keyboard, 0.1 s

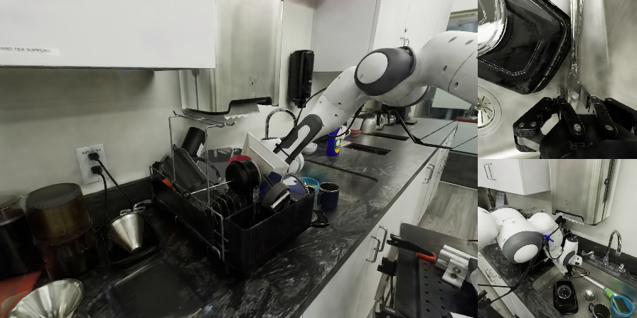R 99 568 819, -4 100 -8, -88 -7 -46, 35. Camera 442, 0 34 94, 100 1 0

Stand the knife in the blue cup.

> f2 x1
